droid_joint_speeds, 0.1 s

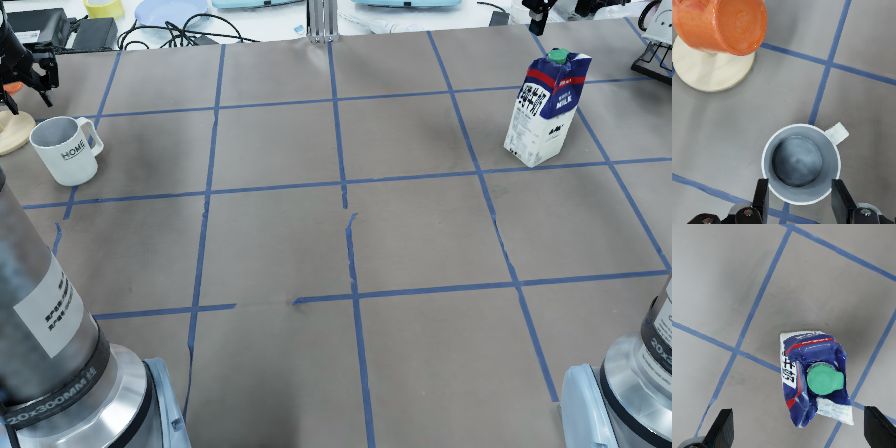R joints 81 -78 89 -104 -90 -35, 595 -334 258, 1 -1 -100, 44 -90 1, 88. L joints -67 -102 -111 -37 88 6, 607 481 176, 31 10 -94, 30 -95 0, 46. Camera -113 42 688, 64 -3 -77, -8 -100 -3

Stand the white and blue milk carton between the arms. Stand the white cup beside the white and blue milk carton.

[-0.01, 0.03, -0.04, 0.05, 0.01, -0.04, 0.00, 0.02, -0.04, 0.00, 0.05, -0.02, -0.03, 0.48]
